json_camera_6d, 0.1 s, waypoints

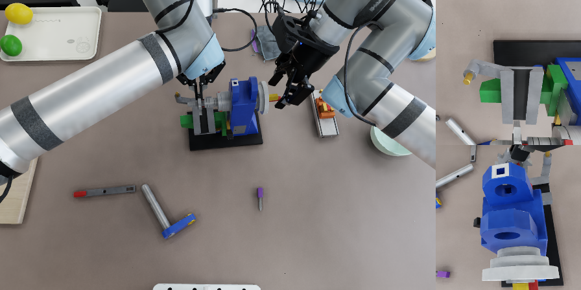R 140 -123 682, -41 53 74, -10 -84 54, 73. L -45 -122 662, 3 78 63, 100 -8 6, 8. Camera 774, 1 -34 -94
{"right": {"position": [0.140, -0.123, 0.682], "rotation": [-0.905, -0.148, -0.398, -0.100, -0.837, 0.538], "gripper": 0.073}, "left": {"position": [-0.045, -0.122, 0.662], "rotation": [-0.095, -0.621, 0.778, 0.995, -0.083, 0.055], "gripper": 0.008}}

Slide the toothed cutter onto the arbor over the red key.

{"right": {"position": [0.139, -0.123, 0.681], "rotation": [-0.907, -0.142, -0.397, -0.099, -0.843, 0.528], "gripper": 0.072}, "left": {"position": [-0.040, -0.122, 0.662], "rotation": [-0.095, -0.631, 0.770, 0.995, -0.080, 0.056], "gripper": 0.000}}
